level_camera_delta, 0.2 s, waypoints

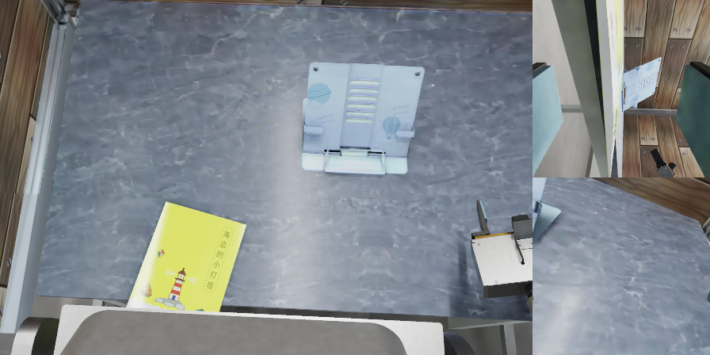R 409 803 227, 3 36 93, 95 -31 9, 82. L -242 944 -13, 35 3 94, 1 -100 3, 55. Camera 957, 0 94 33, 100 0 0

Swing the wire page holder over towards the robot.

R500500500500500500500 L502507510503498498492
